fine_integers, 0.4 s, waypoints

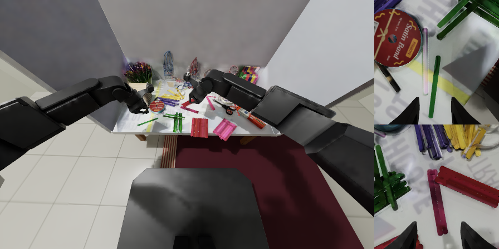R 626 -9 107, 25 39 -89, 85 -53 1, 42. L 552 235 109, 17 -24 -96, -85 -53 -3, 31. Base. Camera 219 26 528, 51 0 -86, 0 -100 0
62633,-922,10731,-24940,-13809,-6150,4234,55247,23527,10909,26114,-14591,4096,3148,0,0,0

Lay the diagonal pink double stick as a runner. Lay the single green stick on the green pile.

63138,412,4562,-23839,-15528,-5500,4225,54833,25013,4861,25659,-16196,2524,3153,0,3,2
